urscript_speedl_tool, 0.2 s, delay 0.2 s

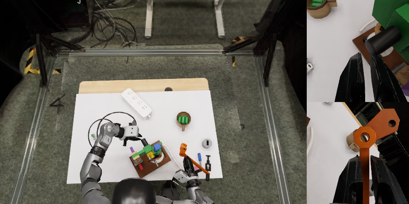R 150 1050 144, -16 22 96, 62 -74 27, 12. L -72 1032 241, 76 64 -6, -7 -1 -100, 9. Camera 1196, -1 92 38, 100 1 0

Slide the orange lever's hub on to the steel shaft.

speedl(in_tool([0.031, -0.042, -0.068, 0.02, 0.56, -0.36]), a=5) # right
rq_move(255) # right
speedl(in_tool([-0.003, 0.000, 0.003, 0.00, 0.00, 0.00]), a=5) # left
rq_move(229) # left
